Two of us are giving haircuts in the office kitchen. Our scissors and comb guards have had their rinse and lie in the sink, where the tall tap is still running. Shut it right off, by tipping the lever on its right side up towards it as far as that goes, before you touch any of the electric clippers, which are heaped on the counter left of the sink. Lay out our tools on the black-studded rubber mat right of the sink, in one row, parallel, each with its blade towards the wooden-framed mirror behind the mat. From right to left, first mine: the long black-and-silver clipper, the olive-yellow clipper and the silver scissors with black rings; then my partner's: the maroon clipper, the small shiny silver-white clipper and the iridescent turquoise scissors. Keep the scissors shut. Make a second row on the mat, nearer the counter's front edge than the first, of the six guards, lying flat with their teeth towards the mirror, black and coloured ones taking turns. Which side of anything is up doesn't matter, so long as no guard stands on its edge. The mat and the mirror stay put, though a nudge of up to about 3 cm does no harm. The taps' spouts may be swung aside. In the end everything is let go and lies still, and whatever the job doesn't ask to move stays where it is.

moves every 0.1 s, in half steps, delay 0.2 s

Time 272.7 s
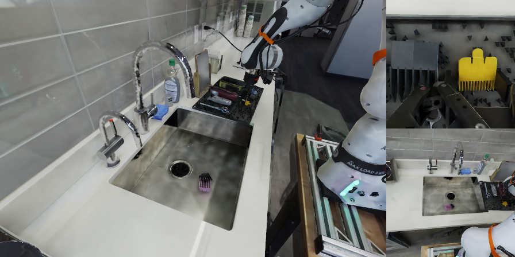C537 R580627485495600502456500410058e609483402

R503498497
R502498496
R500498497
R500498497
R500498497
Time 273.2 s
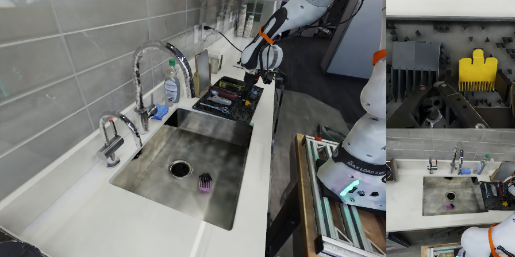C537 R580627485496600502456500410058e609482402

R500498497
R502498496
R502498496
R502498496
R502498496
R502498496
R503470497
R504442496
R488418467500510500500
R475404433497520500500
R461422407496526498500
R457444394494528500500
R459466393494528500500
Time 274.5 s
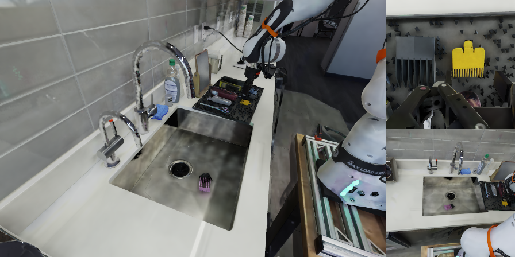C537 R578617482496600504451501413058e610478396

R474482417496522498500
R476486423496524498500
R473488426499528499500
R466486421499530499500
R472488436500524500500
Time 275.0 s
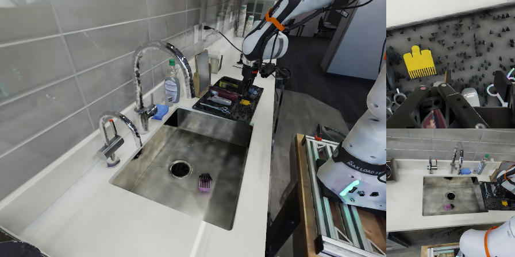C537 R569612465496600502437499422058e611470384

R469490433500526500500
R468494431500530500500
R465498426500534500500
R459506420500538500505
R456512420500540500505
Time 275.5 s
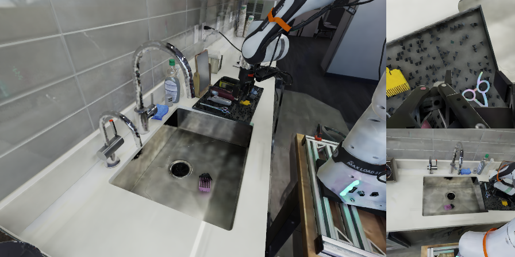C537 R563611451498600501424499435058e611468377

R462512428500536500505
R462518431500538500500
R459524431499540501500
R463522441500536503500
R462528437500536503500
